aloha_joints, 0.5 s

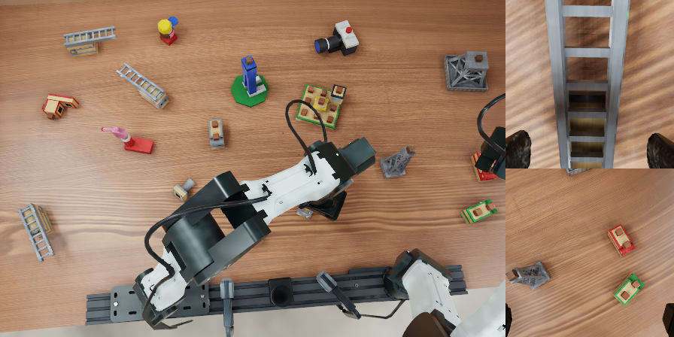R joints -39 58 80 -79 -7 -11, 177 -379 284, 49 -24 -84, -46 -89 -2, 95. L joints -61 117 82 -53 1 -31, 186 -82 28, 0 0 -100, -49 -87 0, 64. Camera -4 50 883, 31 -1 -95, -7 -100 -1
[-1.068, 2.046, 1.429, -0.932, 0.023, -0.534, 0.68, -0.687, 1.015, 1.394, -1.377, -0.115, -0.190, 1.00]

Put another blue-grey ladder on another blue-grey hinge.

[-1.067, 2.065, 1.410, -0.907, 0.020, -0.537, 0.67, -0.683, 0.997, 1.362, -1.378, -0.091, -0.179, 1.00]
